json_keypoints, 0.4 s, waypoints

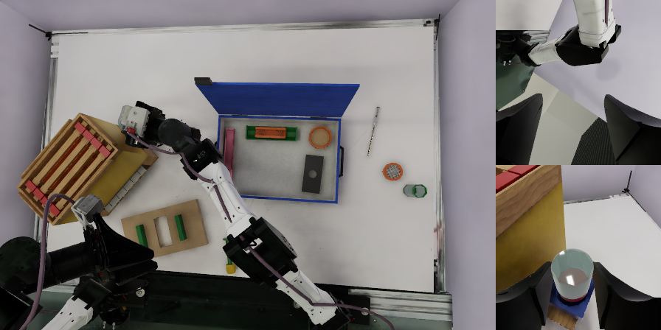R 463 212 150, 25 97 -1, 97 -25 3, 44. L 180 64 330, 29 -83 -47, 51 -28 81, 68. Camera 327 -194 896, 5 13 -99, 4 -99 -13
{"right": {"points": [432.7, 96.2, 151.5, 431.7, 220.3, 149.2, 493.5, 204.4, 151.0]}, "left": {"points": [145.1, 164.3, 385.9, 202.5, 51.8, 365.4, 157.5, 76.6, 293.7]}}

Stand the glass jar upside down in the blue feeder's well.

{"right": {"points": [432.9, 96.3, 135.3, 453.2, 214.9, 130.8, 472.5, 209.9, 131.0]}, "left": {"points": [145.2, 164.3, 385.9, 202.6, 51.8, 365.5, 157.4, 76.6, 293.5]}}
